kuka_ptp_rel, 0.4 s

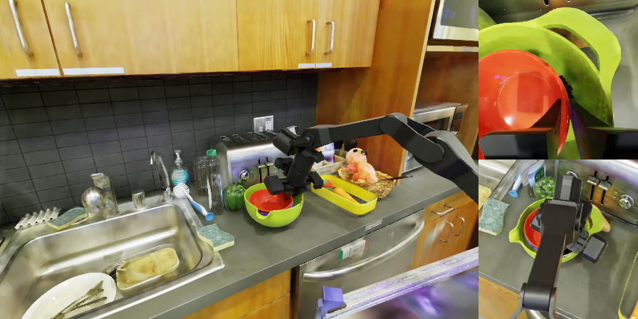R joints 16 141 124 -49 4 22, 552 148 69, 39 4 -92, -10 -99 -9, 7. Camera -8 577 452, 86 -40 -33, -44 -90 -4

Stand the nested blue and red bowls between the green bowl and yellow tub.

PTP_REL {A1 -0.01, A2 -0.80, A3 0.21, A4 -0.68, A5 -0.11, A6 0.49}
GRIP(0.0)
